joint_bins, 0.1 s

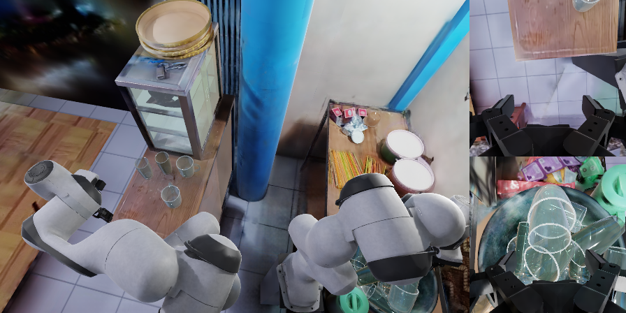R joints -57 -11 -22 -150 -31 126 88, 9 -604 193, -37 6 -93, 18 98 0, 85. L joints 45 -46 26 -153 19 110 27, 91 538 335, 2 2 -100, -26 -97 -2, 85. Camera -199 47 1207, 54 3 -84, 5 -100 0

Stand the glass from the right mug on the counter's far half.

126 131 126 125 125 135 128 255 128 128 128 128 128 128 128 255
